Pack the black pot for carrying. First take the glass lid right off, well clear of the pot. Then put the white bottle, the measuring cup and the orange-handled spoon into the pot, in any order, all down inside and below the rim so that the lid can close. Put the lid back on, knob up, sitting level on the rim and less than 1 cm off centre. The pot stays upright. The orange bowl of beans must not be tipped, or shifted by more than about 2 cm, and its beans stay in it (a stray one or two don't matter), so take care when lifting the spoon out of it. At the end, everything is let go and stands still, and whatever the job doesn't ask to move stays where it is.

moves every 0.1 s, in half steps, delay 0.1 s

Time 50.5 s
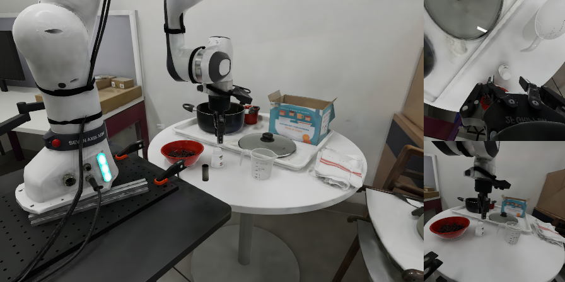C524 R508599465500600501509501400071e469442411

R492486490
R496488492
R498494496
hold
hold
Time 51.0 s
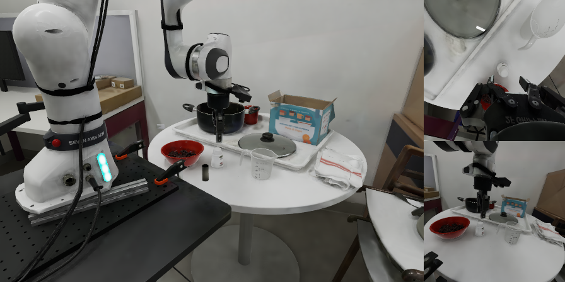C524 R507596464500600500509500400071e467440411

R501504503
R501504503
R501504503
R501504503
R501504503
R501504503
R501504503
R501504503
R499534504
R499564504
R504570505
R509588508504504498500
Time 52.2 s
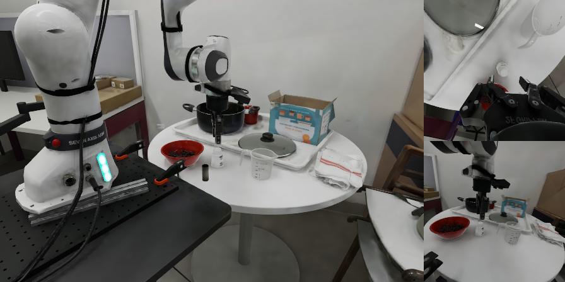C524 R505601463499600499510499401071e469443413

R512598511504504498500
R512586511504504498500
R511562512
R513536513505504496500
R515516513503502495500
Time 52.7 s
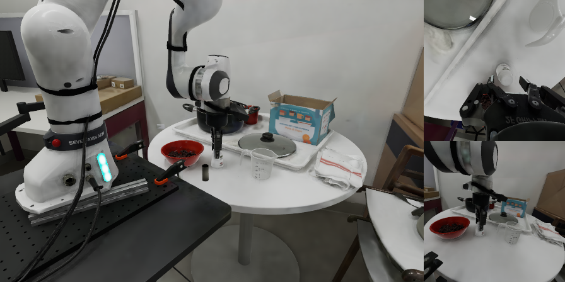C524 R505614463497600499509499400071e476450419

R514506512503502495500
R512502511503502495500
R510504507
R508504506502502497460
R505506503501502498460
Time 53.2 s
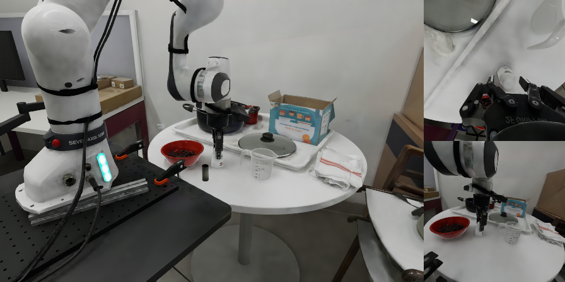C524 R506614464500600500509500400067e477451420

R502504504501500498460
R501502503500500500460
R500502500500500500460
R500500500500500500461
R498500499500500500461
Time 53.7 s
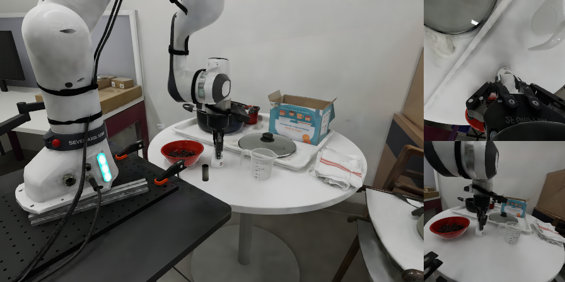C524 R507614464500600501508501400038e477451420

R498500499500500500461
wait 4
R498456499
R498410499
R498362499
R497326486
R494356474
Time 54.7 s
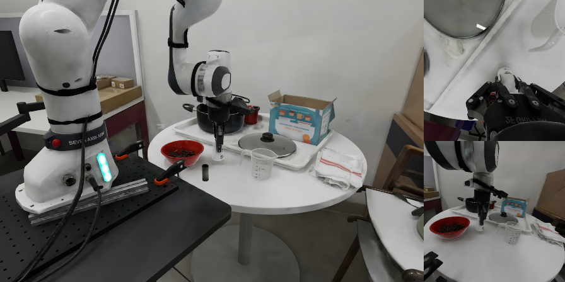C524 R508606468500600503507503400038e474448416

R487402462493496500490
R479452459493496503490
R477480467495496504490
R482490473497496505490
R486490478497496505490
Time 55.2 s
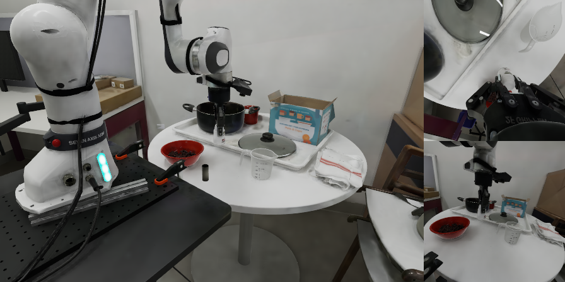C524 R508592466501600502507502400038e465438409

R492486483
R496486488
R499488494
R498494499
hold
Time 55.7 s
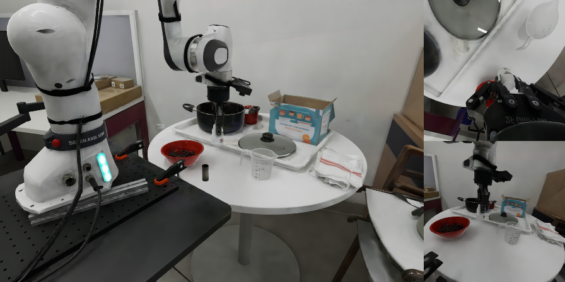C524 R507591464500600501508501400038e463437408

hold
R502504501
R502504501
R502504501
R502504501
R502504501
R502504501
R502504501
R502504501
R498486528
R495470553
R495456579500498500490
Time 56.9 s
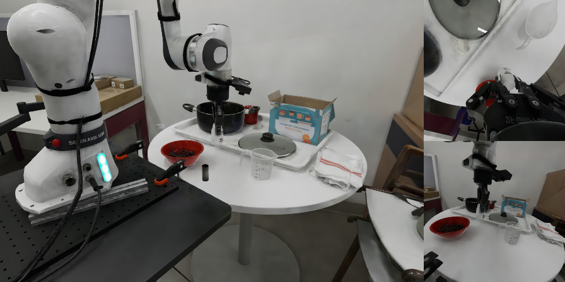C524 R506590465500600501508501400038e462436408

R493448595
R494446598498496499490
R494456573
R495466574498498499490
R495472579
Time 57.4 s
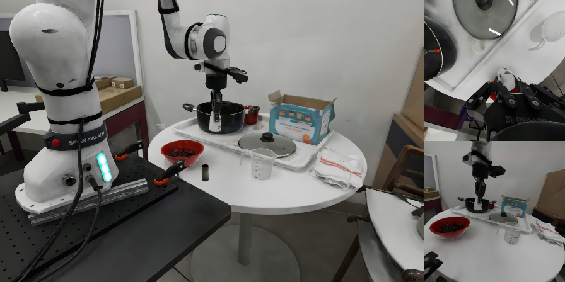C524 R505583480499600501512502401038e461436411

R493476592
R493484580
R491494588500500500490
R493502592
R495506603
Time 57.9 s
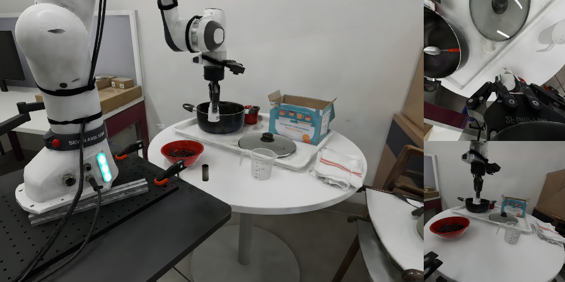C524 R503578492500600502513502401038e461437414

R498508584
R501510588498500499490
R503510592
R503510602497498498490
R505510585
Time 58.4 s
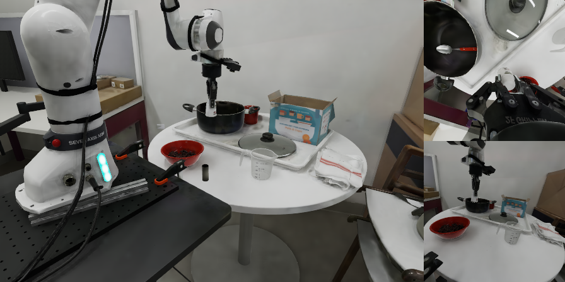C524 R501578507499600502515502401038e464442421

R505510588
R507510592
R507510599498500496490
R508510583
R508512588
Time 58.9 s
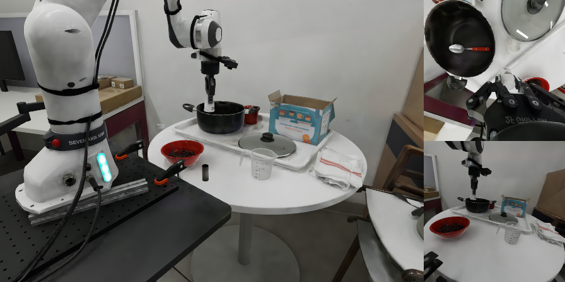C524 R499578524498600502517502401038e468449429

R508512591
R508512602496500495490
R507512585496500495490
R508514591
R508516595
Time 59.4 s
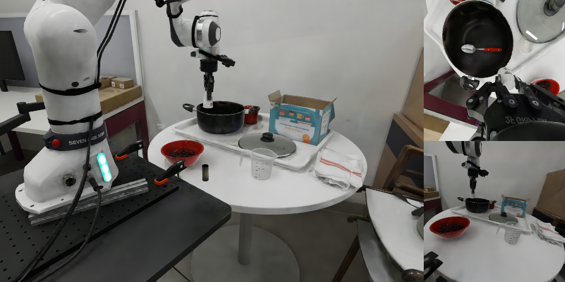C524 R497578536497600502519502402038e469456436

R508516605499500494490
R511516587499500494490
R510540577497502493490
R513564569497502493490
R514580568497502493490
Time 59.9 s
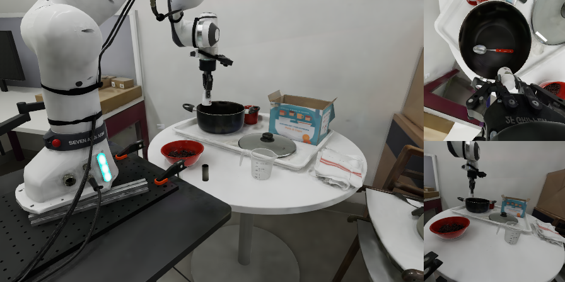C524 R496581551497600501520502402038e469467445

R513596552497502493490
R513606538497504493490
R515606527499504494490
R516584523500504493490
R517572524503504492490
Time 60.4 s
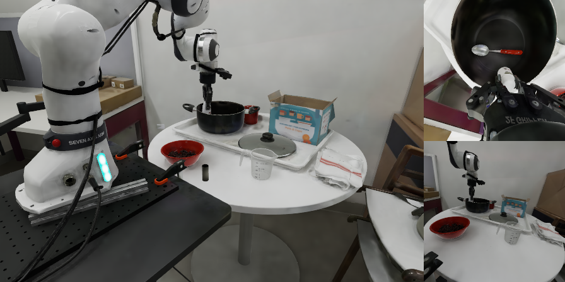C524 R495598554496600499521500402038e470479452

R516560526504504491490
R515552525504504491490
R513548523504504491490
R511542522504502491490
R511538522504502491490
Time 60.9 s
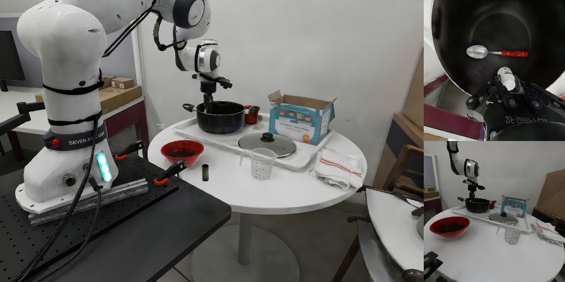C524 R496606555496600499520500402038e471485454

R513534521503502492490
R513530521503502492490
R513530521503502492490
R511530520504502491490
R511526520502502489490
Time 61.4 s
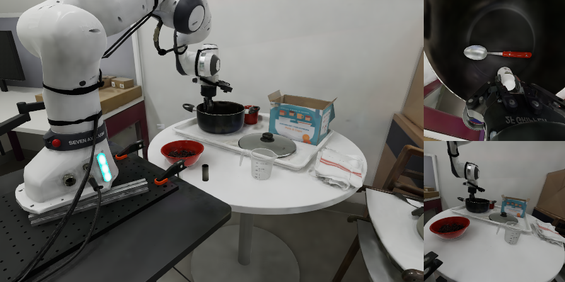C524 R496610555496600499520500402038e471488455

R511520520502502489490
R511514520502502489490
R512512518504502491490
R512510518503502492490
R508510513502502494490
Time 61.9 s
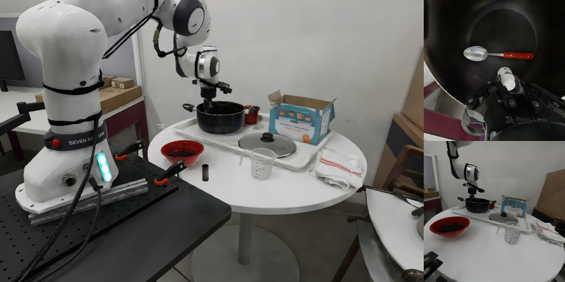C524 R496611556497600500520500402038e471490456

R505508511
R503506507
R502504501
R501504498
R501504498
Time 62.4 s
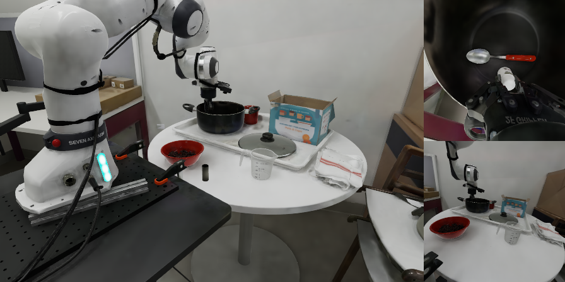C524 R497612558500600500519500402038e470491457

R499504497
R499504497
R499504497
R499504497
R499504497
R499504497
R499504497
R499504497500500500522
R499504497500500500522
R499504497500500500522
R501500498500500500514
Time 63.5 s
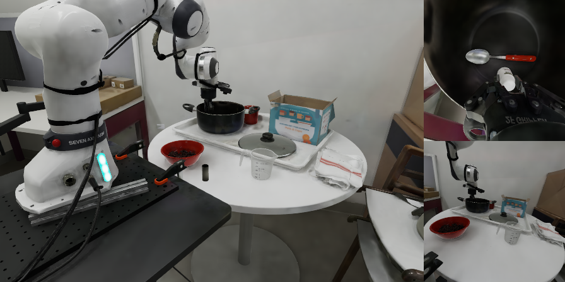C524 R497614557500600500519500402054e470492457

R501488503500500500505
R501480506
R501480506
R497482501
R494486498
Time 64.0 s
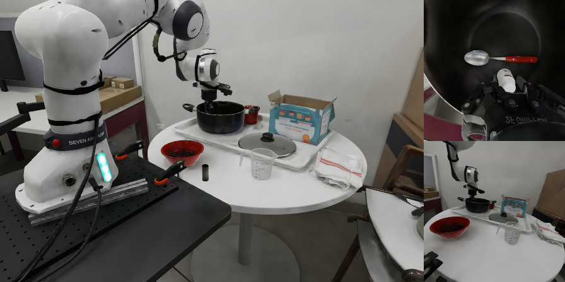C524 R498614558500600501519501402059e470492457

R493490495
R495494494
R495498489
R497468491
R500436493
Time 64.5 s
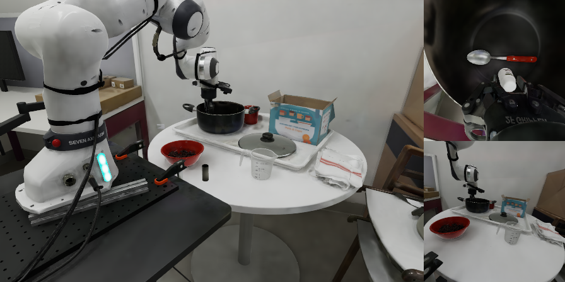C524 R498612558500600501519501402059e470491457

R502390494
R501358491
R513362453501506503500
R523380414502512504500
R526430387501516506505
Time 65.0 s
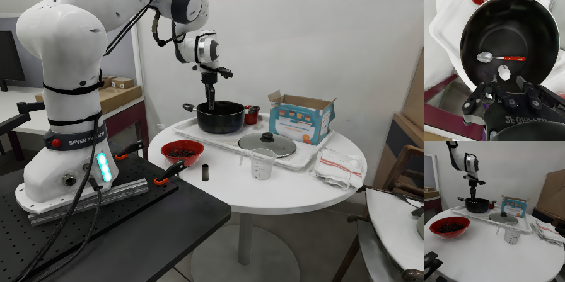C524 R500593558502600501519501402059e470480453

R525468374501518506505
R521494381504518505500
R507504412507514505500
R505504419508516503500
R508498421509516504500
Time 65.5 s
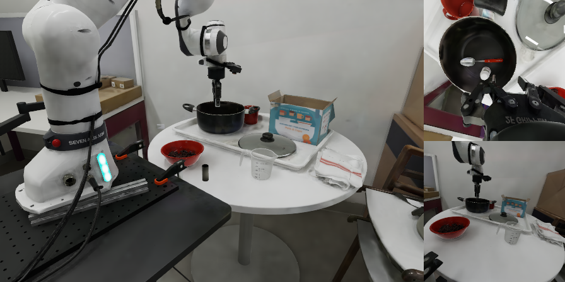C524 R507587539501600499510499401065e473464441

R513494414508518503500
R513492429508514503500
R516492426509516501506
R518492425509516501506
R520494417509518501505
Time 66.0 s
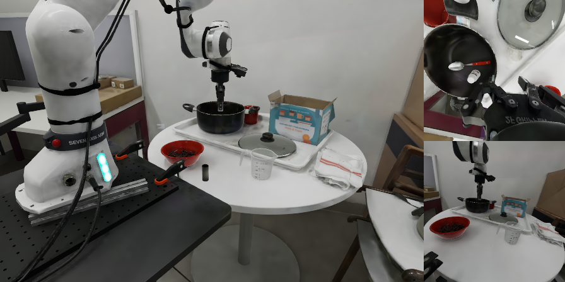C524 R511587523500600501502501400071e474457432

R519494430509516501500
R520492429510516500500
R522492425510516500500
R525492418508518498500
R522492433508514498500
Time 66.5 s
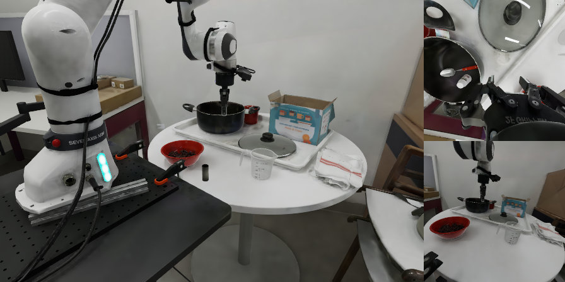C524 R515587510500600502494502400071e474452425

R524492429508514498506
R525490428508516498506
R529492418508516498500
R526490433508512498500
R529490430508512498500
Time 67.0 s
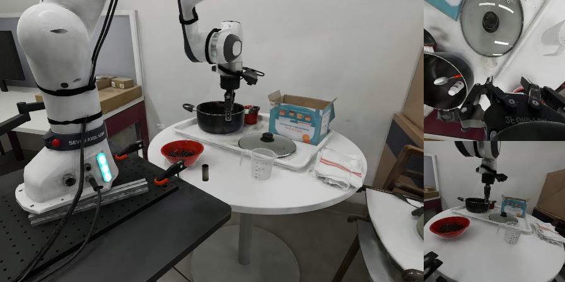C524 R520588493500600503484503401077e473447417

R530490428508512498500
R533492421509514497500
R528492434509510497500
R529492433509510497506
R530490428509512497506
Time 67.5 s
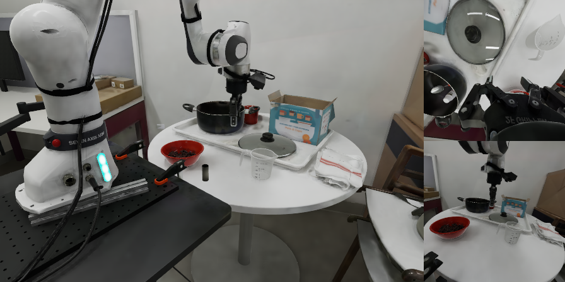C524 R524588479501600505476505403078e472443411

R534490422509514497505
R531490434508510496500
R532492432508510496500
R533492430508510496500
R537494421508512496500
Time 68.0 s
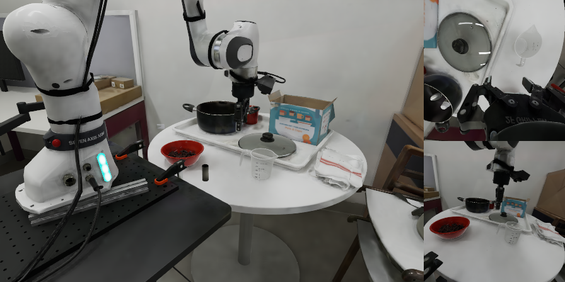C524 R529588465501600506468506405083e471441405

R532494435508510496500
R535500432508508496500
R533504430508506496500
R536508426508506496500
R534508436506506495500
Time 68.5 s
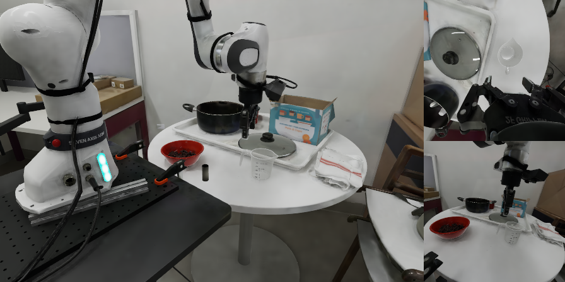C524 R533589452501600507463507407083e471440400

R533510445506504495500
R529512457506500495500
R526514465506498495500
R526516469506498495500
R524516475506500495500
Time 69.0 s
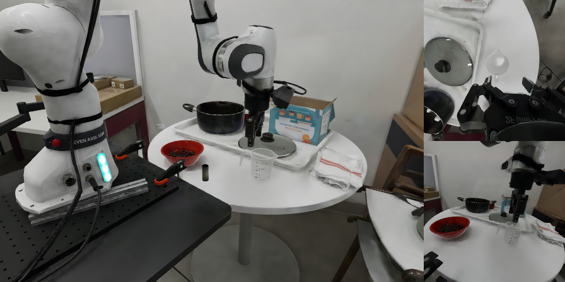C524 R536591441502600507461507408083e472440396

R525516481508500496500
R525516485508498496500
R525516488506498495500
R524516490505498496500
R524516490505498496500
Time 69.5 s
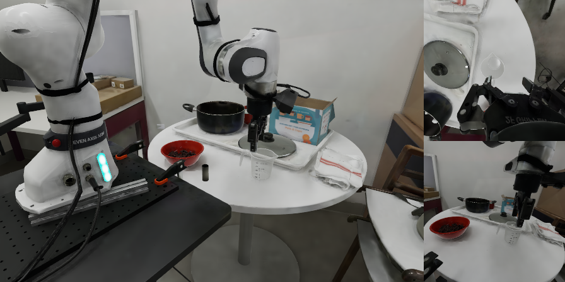C524 R537593436502600507460507408083e473441395

R523514491505498496500
R525510495506498495500
R524510500506498495500
R522508503506498495500
R521508505506498495500
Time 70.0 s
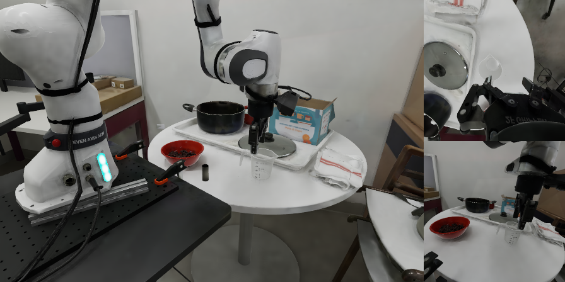C524 R537594435502600507460507408083e473442394

R521508505505498496500
R518508502
R514506500
R511504502
R508500503
